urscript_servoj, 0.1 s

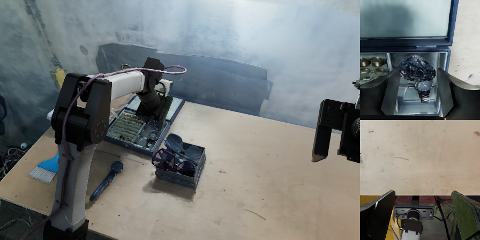R joints -11 85 109 -86 -6 -10, 278 -272 317, 48 2 -88, 2 -100 -2, 87. L joints 0 126 99 -40 3 3, 482 223 42, 38 -4 -92, -6 -100 2, 55. Camera -85 -79 717, 65 24 -72, 34 -94 0
servoj([-0.1946, 1.4901, 1.9110, -1.5023, -0.1118, -0.1808]) # right
rq_move(0) # right
servoj([-0.0047, 2.2046, 1.7209, -0.6943, 0.0443, 0.0450]) # left
rq_move(94) # left

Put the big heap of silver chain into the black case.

servoj([-0.0102, 2.2090, 1.6534, -0.5979, 0.0121, 0.0154]) # left
rq_move(107) # left
